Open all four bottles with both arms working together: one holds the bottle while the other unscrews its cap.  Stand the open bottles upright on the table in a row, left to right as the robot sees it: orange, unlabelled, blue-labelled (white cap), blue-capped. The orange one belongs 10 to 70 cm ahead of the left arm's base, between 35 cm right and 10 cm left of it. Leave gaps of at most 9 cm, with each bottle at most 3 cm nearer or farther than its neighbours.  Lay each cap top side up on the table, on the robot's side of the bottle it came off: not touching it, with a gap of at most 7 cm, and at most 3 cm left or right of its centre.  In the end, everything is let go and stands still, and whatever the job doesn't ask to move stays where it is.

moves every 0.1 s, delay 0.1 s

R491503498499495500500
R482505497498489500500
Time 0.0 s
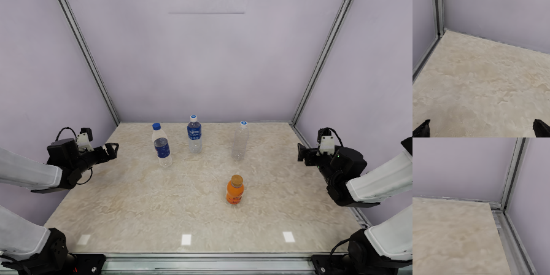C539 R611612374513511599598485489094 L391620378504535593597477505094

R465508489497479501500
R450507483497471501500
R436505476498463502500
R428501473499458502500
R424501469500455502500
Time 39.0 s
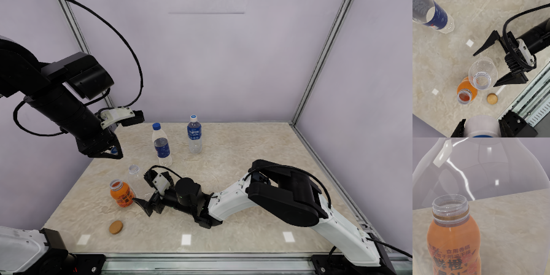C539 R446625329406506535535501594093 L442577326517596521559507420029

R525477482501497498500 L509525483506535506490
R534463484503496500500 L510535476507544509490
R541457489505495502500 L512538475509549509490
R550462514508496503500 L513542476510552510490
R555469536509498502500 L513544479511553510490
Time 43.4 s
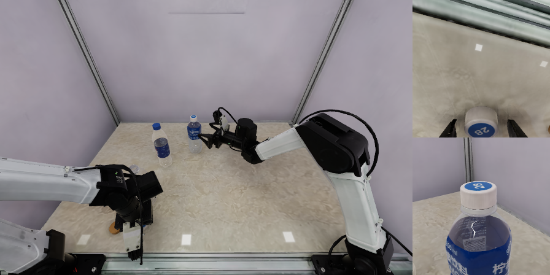C539 R498606392416504554554502584093 L446644307498600505403499475046

L500462498
L502469500
L500481499
L498492497
L499495498
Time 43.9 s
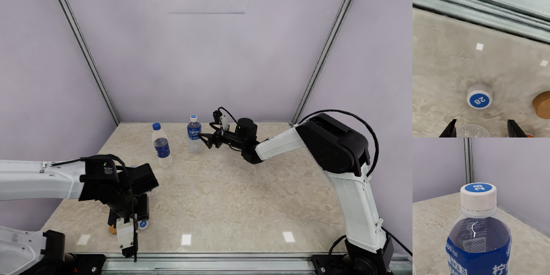C539 R498606392416504554554502584093 L446635306499600505403500475046

L502495500
L504495501
L504495502
L503497501
hold
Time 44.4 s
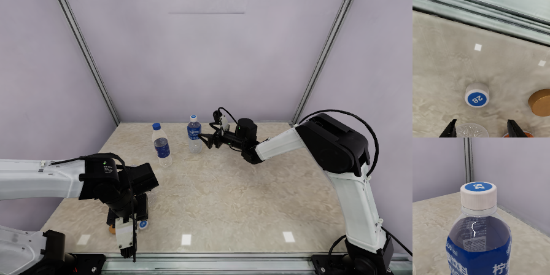C539 R498606392416504554554502584093 L446634306499600505403500475046

hold
hold
R497504502 L497497498500500501500
R494508505499499500500 L494495496499500502500
R487516509 L495487497
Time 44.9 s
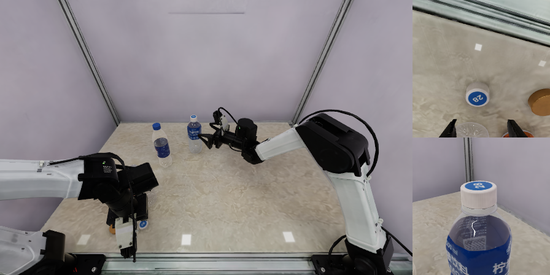C539 R498607392416504554554502584093 L446633306499600505403500475046

R480522514499498500500 L498481499500499502500
R475523517 L502475502
R472520515 L503473503502500502500
R472516512501497501500 L503474504502500502505
R472515511501497501500 L503474504502500502505
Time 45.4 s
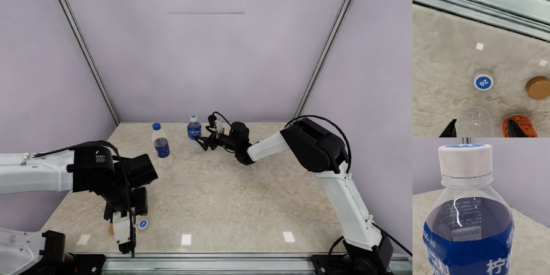C539 R492615397415504553553502585093 L449624307500600507403502475047

R476514509 L503475506502499501505
R480514508501498501500 L503475507502499501500
R483513506 L504476508502499501500
R483512506 L505477509502499501500
R487508504500499500495 L506478509502498501500
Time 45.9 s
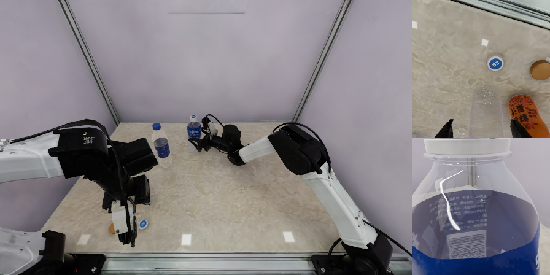C539 R486620401414502551551501586093 L453612310505599511404507475052

R490504502500499500495 L506481510502497501500
R493501499500499500481 L506482510501497501505
R496500499499499500484 L507481511501496500505
R496499498499499500464 L508481511500496499505
R497498498499499500473 L508481512500495499500
